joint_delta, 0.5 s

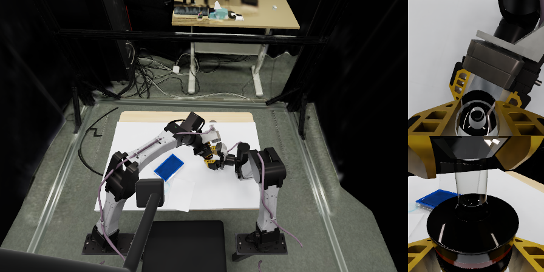R joints 9 126 45 64 -66 -13, 378 -90 68, 22 97 -10, 97 -23 -3, 53. L joints -40 126 111 -42 24 30, 380 -95 145, 13 -62 -77, -97 -23 1, 31. Camera -125 -44 989, 56 -3 -83, 0 -100 3

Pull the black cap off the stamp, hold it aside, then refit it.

R500499496519508510459 L497499492504495501469
